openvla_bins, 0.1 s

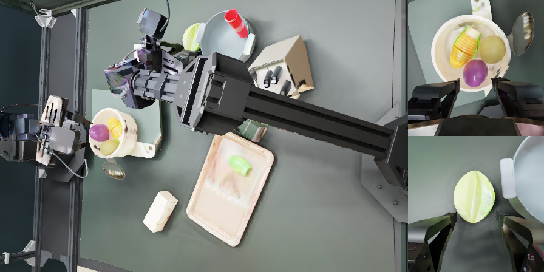R -33 -198 900, 64 -39 66, 76 38 -52, 54. L -283 -9 924, 53 6 85, -25 96 9, 41. Camera 746, -55 -5 -84

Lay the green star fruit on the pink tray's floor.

128 128 128 128 128 128 254 128 127 120 128 128 128 189
